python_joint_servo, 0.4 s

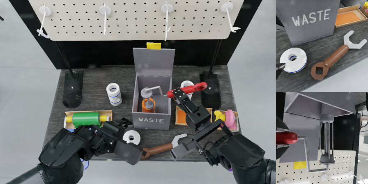R joints -48 -47 97 -101 29 32 -31, 526 -89 214, 84 54 2, -9 9 99, 22. L joints -24 41 -61 -105 -38 22 -45, 450 88 88, 43 -36 -83, -75 37 -55, 62. Camera 145 -1 865, 52 5 -85, 1 -100 -5
right.servo_j([-0.831, -0.827, 1.697, -1.768, 0.502, 0.562, -0.533])
right.gripper.move(0.022)
left.servo_j([-0.422, 0.715, -1.059, -1.826, -0.669, 0.379, -0.779])
left.gripper.move(0.062)

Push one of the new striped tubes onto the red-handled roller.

right.gripper.move(0.000)
left.servo_j([-0.604, 0.800, -1.209, -1.718, -0.986, 0.080, -0.704])
left.gripper.move(0.075)
